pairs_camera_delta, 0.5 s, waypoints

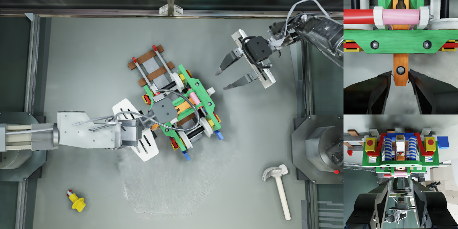R 131 -88 702, -75 50 44, 51 85 -11, 35. L -68 38 738, 23 -2 97, 52 85 -11, 20. Camera 845, 1 -13 -99

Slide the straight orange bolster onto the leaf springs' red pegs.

R: position x=+0 y=+0 z=+0 grip=+2 | L: position x=+4 y=-2 z=+2 rotation rx=+0.3 ry=+0.2 rz=+0.1 grip=-20
